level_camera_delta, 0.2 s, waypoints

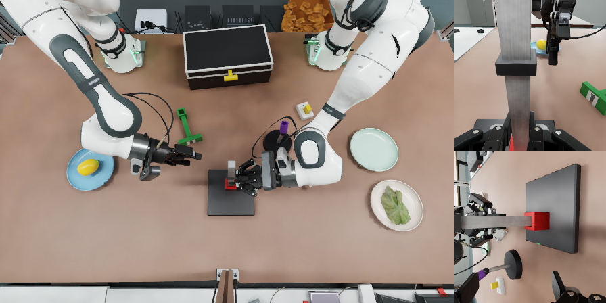R -125 764 231, 82 57 -6, -57 82 -1, 89. L 9 796 168, -91 42 0, 0 0 100, 23. Camera 943, -1 94 33, 100 1 0

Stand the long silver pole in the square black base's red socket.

R500500500500500500500 L501502501499501500527
